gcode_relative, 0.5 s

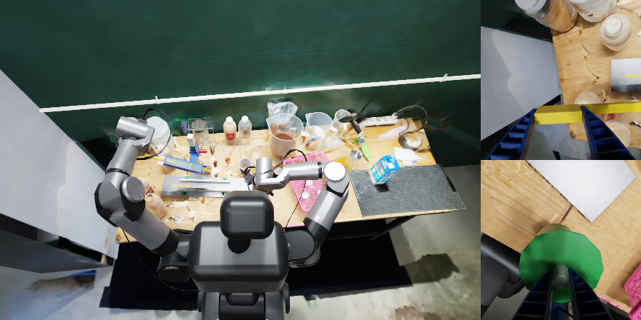R 282 -102 164, 3 2 -100, 63 -78 0, 18. L 448 474 386, 27 42 -86, -5 -89 -45, 55. Camera -181 -18 1344, 51 1 -86, -1 -100 -2

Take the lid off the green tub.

T1 G91 G1 X71.9 Y22.3 Z-31.4 A1.4 B0.0 C-9.4 S2.6
T2 G91 G1 X0.0 Y0.0 Z0.0 A0.0 B0.0 C0.0 S38.6
